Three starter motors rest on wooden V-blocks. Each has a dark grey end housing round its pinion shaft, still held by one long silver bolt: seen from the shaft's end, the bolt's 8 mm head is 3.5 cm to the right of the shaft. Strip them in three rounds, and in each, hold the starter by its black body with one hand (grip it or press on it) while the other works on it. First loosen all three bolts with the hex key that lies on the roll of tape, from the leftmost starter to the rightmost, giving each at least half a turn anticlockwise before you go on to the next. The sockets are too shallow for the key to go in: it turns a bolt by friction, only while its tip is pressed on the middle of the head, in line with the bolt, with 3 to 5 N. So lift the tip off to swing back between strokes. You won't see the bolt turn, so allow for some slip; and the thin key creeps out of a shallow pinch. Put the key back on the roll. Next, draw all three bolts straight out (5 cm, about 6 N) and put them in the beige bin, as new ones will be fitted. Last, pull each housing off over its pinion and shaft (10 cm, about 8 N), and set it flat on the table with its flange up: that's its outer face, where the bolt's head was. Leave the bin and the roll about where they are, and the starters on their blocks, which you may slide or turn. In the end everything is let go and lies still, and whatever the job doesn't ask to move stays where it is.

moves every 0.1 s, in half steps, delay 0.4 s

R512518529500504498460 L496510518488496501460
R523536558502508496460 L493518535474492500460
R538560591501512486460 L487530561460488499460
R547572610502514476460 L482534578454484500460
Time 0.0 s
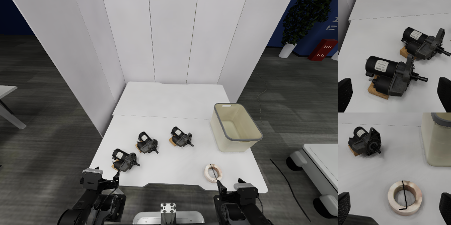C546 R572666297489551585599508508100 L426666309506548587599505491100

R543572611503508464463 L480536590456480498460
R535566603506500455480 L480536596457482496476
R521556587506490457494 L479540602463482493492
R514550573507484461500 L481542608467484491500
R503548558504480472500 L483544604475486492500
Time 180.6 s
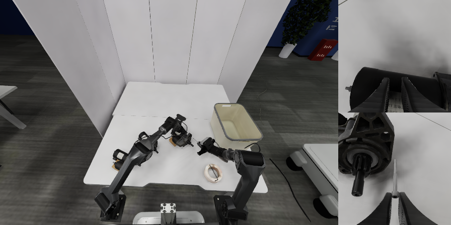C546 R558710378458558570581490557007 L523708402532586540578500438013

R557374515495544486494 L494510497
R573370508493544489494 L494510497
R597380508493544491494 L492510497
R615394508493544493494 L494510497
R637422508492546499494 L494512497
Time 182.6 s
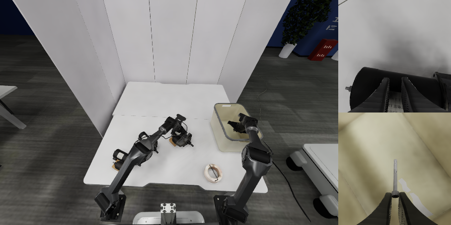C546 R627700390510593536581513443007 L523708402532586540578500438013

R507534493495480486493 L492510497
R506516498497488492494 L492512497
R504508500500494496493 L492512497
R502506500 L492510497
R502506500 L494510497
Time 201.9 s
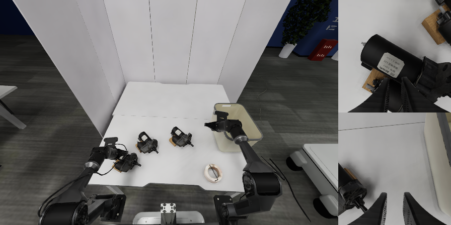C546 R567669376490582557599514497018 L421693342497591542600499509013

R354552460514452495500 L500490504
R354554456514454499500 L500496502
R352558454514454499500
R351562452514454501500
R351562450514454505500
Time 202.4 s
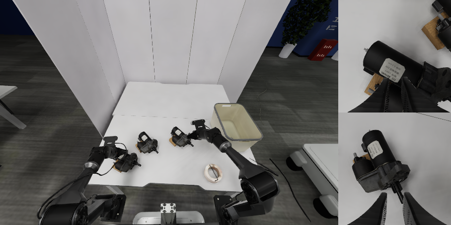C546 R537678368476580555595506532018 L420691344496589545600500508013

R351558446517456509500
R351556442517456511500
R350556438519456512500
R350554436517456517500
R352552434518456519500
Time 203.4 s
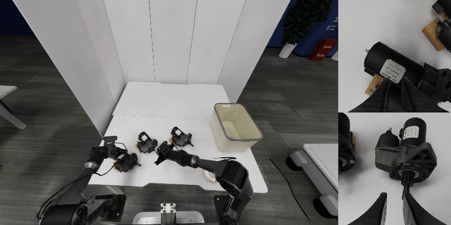C546 R480696347437563546561503579018 L420691344496589545600500509013

R455534496504492504500
R478522496
R487512493
R489508493
R491508493
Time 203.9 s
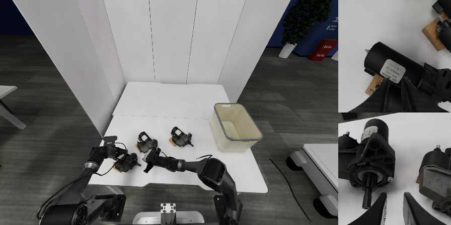C546 R460705342424553538546501589018 L420691344496589545600500509013

R491510491
R493510493
R496506494
hold
hold
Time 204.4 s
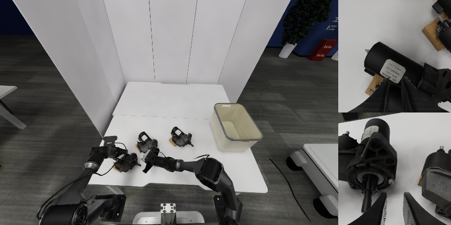C546 R459706342424552538545501589018 L420691344496589545600500509013

hold
R487518507 L497524516
R473534512 L497548532
R477530510 L496544528
R481534510498500496500 L496550524
R483534509498502494500 L496550520
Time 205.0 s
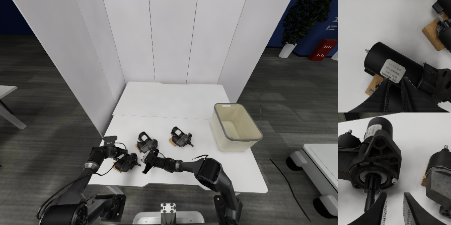C546 R458707341423552537544501590018 L420691345496589545600500509013

R487528509498502494500 L497546516
R487528509498502494500 L499542508
R485526509 L498540502
R491518507 L500530498
R490516505 L500528496
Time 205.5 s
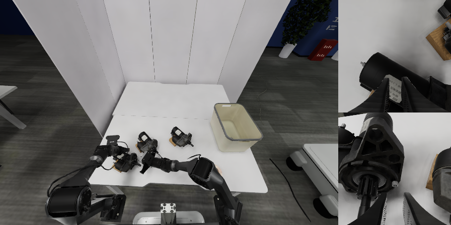C546 R453714343424553537545501590018 L419700352496589546600501508013

R488516505 L499528494
R486516505498498496500 L499530492
R492512505 L499524492
R498506502498500498500 L499522492
R500498502500500500500 L499524492
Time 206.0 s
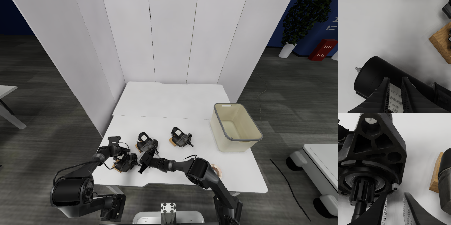C546 R450717345424553537545501589018 L419705353496588546600501508013

R498496502500500502500 L499526490
R498494502 L499526490
R498494502 L499520490
R498494502 L499518486
R498496502 L499518484494498499500
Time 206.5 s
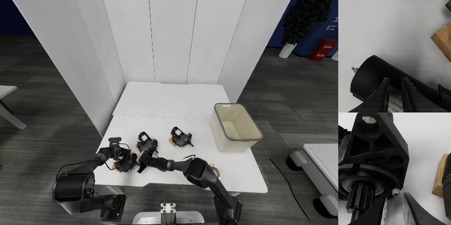C546 R448718345424554537544501590018 L419708353496588547600500508013

R498496502 L499518484494498499500
L499518484494498499500
L498518482492498499500
L500518482492500499500
L501516484492500499500
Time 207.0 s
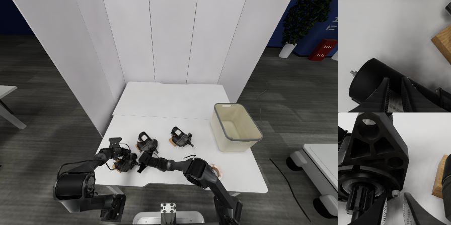C546 R448717346424553537544501590018 L419708354496587549600500508013

L501516484492500499500
L501516484492500499500
L501516484492500499500
R500498502502500502482 L501516484492500499500
R500498502502500502482 L501516484492498499500
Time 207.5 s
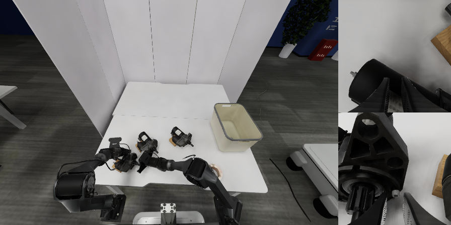C546 R448717346424553537544502590018 L419708354496587549600500508013

R500498500502500502493 L501516484492498499500
R500498500500500502494 L501516484492500499500
R500498500500500502494 L501516484492500499500
L501516484492500499500
L501516484492500499500
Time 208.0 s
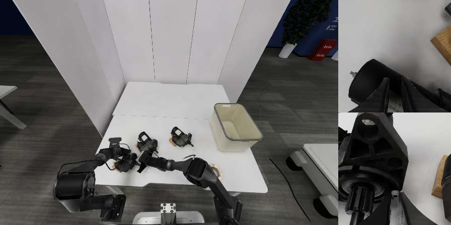C546 R448717346424553537544501590007 L419708354496587549600500508013

R522498500500502500494 L501516484492500499500
R546496502500504500494 L501516484492500501500
R558498493 L501516484492500501500
R559498487 L500516482492498499500
R557498487 L498516482492498499500
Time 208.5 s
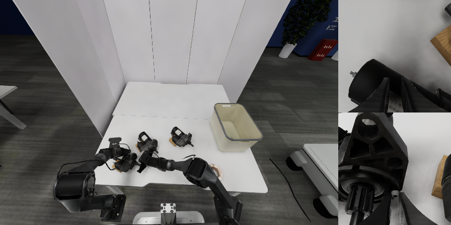C546 R448717346423553537544501590007 L419708354496587549600500508013

R551498488 L500516482492500499500
R537498491 L500516482492500501500
R534498493 L500516482492500501500
R532498493 L500516482492500501500
R534500493 L500516482492500499500
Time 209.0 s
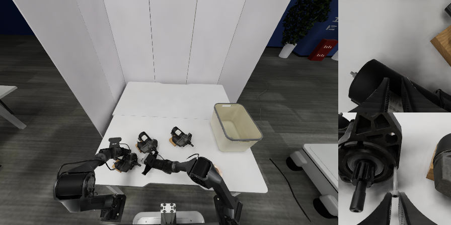C546 R458717342423552537544502590007 L419708354496587549600500508013

R530502493 L500516482492500499500
R522502498 L500516482490500501500
R512502497 L500516482490500501500
R502502496 L500516482490500499500
R498502494500498496494 L498516482492500499500
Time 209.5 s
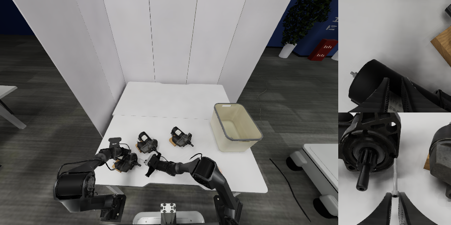C546 R462717340423551537544502590007 L419708355496587550600499509013

R495504492 L500516482492502501500
R495504492 L501514484492500501500
R498506494 L501514486492500499500
R501508494 L499514486494498499500
R504508496 L501512486494500499500
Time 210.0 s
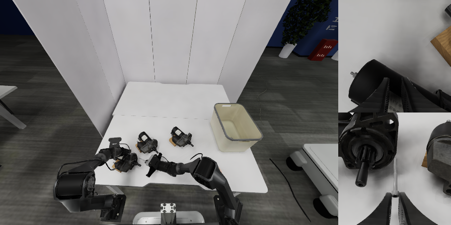C546 R463716340423551538545502589007 L419708355496587550600500508013

R504510496 L501512486492500499500
R504510496 L501514486492500499500
R504508496 L501514486494498499500
R502508496 L501512486494498499500
R502504498 L501512486492500499500
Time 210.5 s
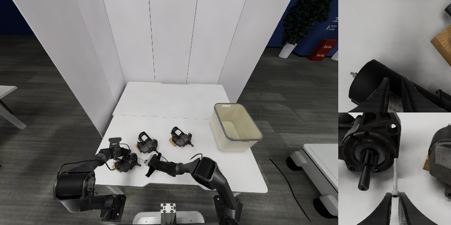C546 R462716340422550538545502589007 L419708355496587550600500508013

L501514486492500499500
L501514486492500501500
L501512486492498499500
L501512486494498499500
L501514486494500499500
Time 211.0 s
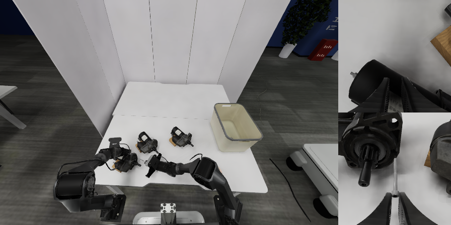C546 R462717339423553537545502589007 L419708355496587550600500508013

L501514486492500499500
R520474500500502496494 L501512486492500499500
R540448503499504492494 L501512486492500499500
R582426517498512482494 L501514486492500499500
R613420535498520474494 L501514486494500499500
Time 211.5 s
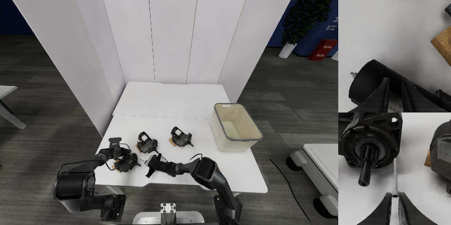C546 R462717339423553537545502589007 L419708355496587550600500508013

R637424553494530472494 L501512486494498499500
R648432560490534473494 L501512486492498499500
R650438562484540477494 L501514486492498499500
R652442561482544481494 L501514486492498499500
R652442559481546488494 L501512486492500499500
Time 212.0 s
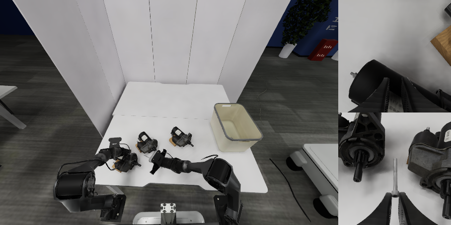C546 R477702343433561543551495586007 L419708355496587550600500508013

R648438560481548492494 L501514486492500499500
R647436556480552498494 L501514486492500499500
R647434554478552502494 L501514486492500499500
R649436550478554506494 L501512486492500499500
R648436546479554510494 L501512486492500499500
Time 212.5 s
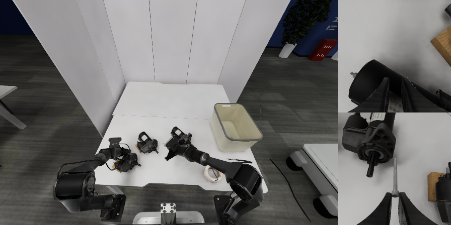C546 R507689356456573553573495568007 L419708355496587550600500508013

R648438542483554513494 L501514486492498499500
R648442542485552515494 L501512486494498499500
R650446541487552517494 L501514486492500499500
R650450541489552517494 L501514486492500499500
R652460539493550517494 L501512486492500501500
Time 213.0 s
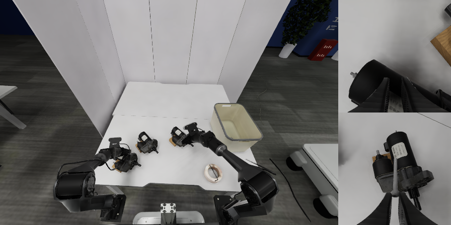C546 R535676367474579556592502540007 L419708355496587550600500508013

R652474541493550515494 L501514486492500499500
R656496539493548513494 L501514486492498499500
R656508539493546513494 L501512486494500499500
R656528535491544511494 L501512486492500499500
R655542533491542509494 L501514486492500499500
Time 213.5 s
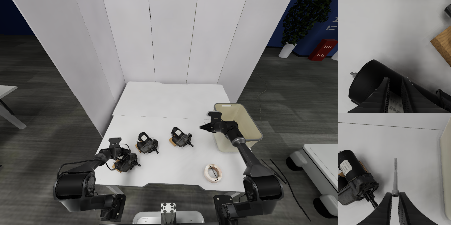C546 R570663378490580559599513500007 L419708355496587550600500508013

R647566528489536507494 L501514486492498499500
R643584524484534505494 L501512486494500499500
R626608519482526504494 L501512486492500499500
R614624516480520502494 L501514486492500501500
R595640510476514498494 L501514486492500499500
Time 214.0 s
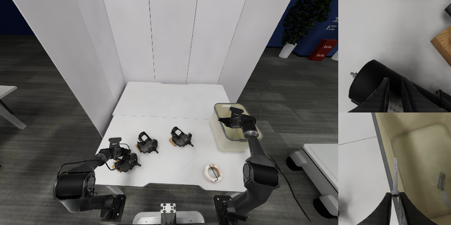C546 R603668385504583556594515470007 L419708355496587550600500508013

R581648507474508496494 L501512486492498499500
R556644501473500494494 L501512486492500501500
R540638499476496496494 L501514486492500499500
R524614496480494496494 L499514486492500499500
R516594495484494495494 L501512486492500499500
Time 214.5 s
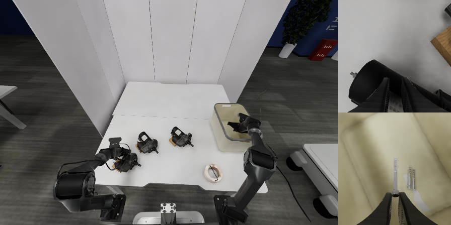C546 R625694387510591541589510456007 L419708355496587550600500508013

R512554497492496497494 L501512486492500499500
R508526501 L501514486492498499500
R504508504 L501512486492500499500
R504504504 L501512486492500499500
R504504502 L501514486492500499500
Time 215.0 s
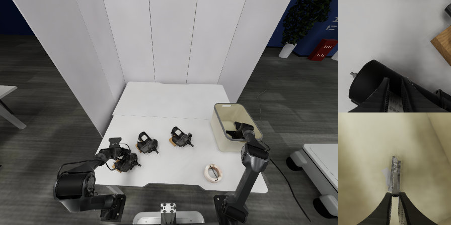C546 R629717385511596526591502458007 L419708355496587550600500508013

R504504502 L501514486492498499500
R502504502 L501512486492498499500
R502504500 L501512486492500499500
R502504498 L501514486492498499500
L501514486492500499500
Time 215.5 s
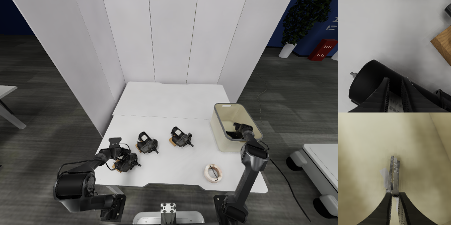C546 R629717386511596527591501458007 L419708355496587550600500508013

L501514486492500499500
L501512486492500499500
L501512486492500499500
L501514484492500499500
R500500500498500500540 L508482495492502499500
R500502500498500500540 L516452505492504499500
R500474504504504500540 L547436538492516499500
R499448506508506497540 L575420580500526498500
